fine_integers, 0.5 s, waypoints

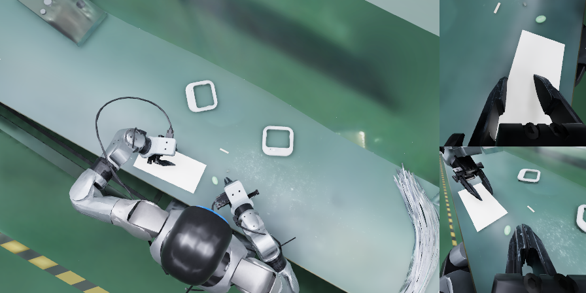R 182 20 62, 48 71 -53, 83 -56 -1, 0. L 174 198 13, 14 -65 -74, -94 -33 12, 40. Camera 93 -3 1277, 14 7 -99, 47 -88 0
18202,1997,6189,-21244,-11215,-11808,0,17354,19830,1333,21087,-14198,6971,4029

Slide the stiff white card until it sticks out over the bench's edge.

18225,2006,6210,-21236,-11220,-11820,0,11155,19897,1061,21226,-13961,6553,4034
